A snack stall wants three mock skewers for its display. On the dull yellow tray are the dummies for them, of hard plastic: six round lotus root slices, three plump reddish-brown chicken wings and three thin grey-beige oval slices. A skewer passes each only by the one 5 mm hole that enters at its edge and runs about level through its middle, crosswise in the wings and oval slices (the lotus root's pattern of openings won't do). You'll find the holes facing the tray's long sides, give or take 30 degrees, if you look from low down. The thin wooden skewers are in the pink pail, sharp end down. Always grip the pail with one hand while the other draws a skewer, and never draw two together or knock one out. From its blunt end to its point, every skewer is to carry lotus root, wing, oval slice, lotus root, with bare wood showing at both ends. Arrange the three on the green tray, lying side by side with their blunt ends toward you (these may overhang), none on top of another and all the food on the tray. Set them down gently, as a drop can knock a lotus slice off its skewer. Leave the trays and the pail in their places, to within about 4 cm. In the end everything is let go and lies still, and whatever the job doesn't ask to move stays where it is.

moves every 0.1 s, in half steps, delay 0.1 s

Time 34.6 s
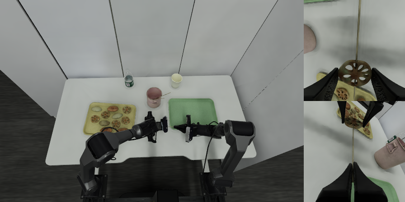C559 R539740347412539528500441581001 L504740348498593537502537407056

L505498502
L505498502
L504498502
L504498502
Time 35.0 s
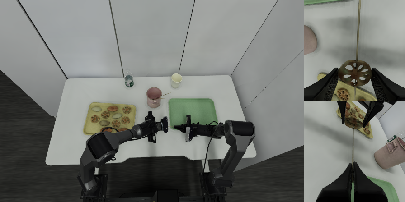C559 R540740347413539529500441581001 L504740349498592538500538408056

hold
hold
hold
hold
L500498500501500498533
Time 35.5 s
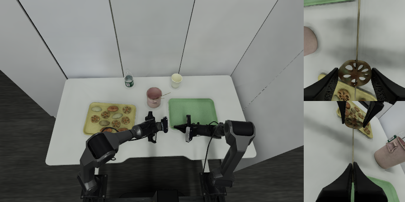C559 R540740347413539529500441581001 L504740349499592539500539408056

L500496500501500498533
L498498499500498500521
R498494499 L494502499
R498494499 L494502499
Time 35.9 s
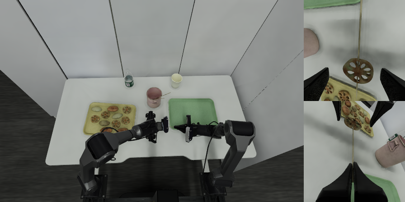C559 R540741348413541529499441581001 L505740349500592539501539408088

R498494499 L494502499
R498496499 L494502499
R498496499 L464484492490500502500
L436466486479500502500
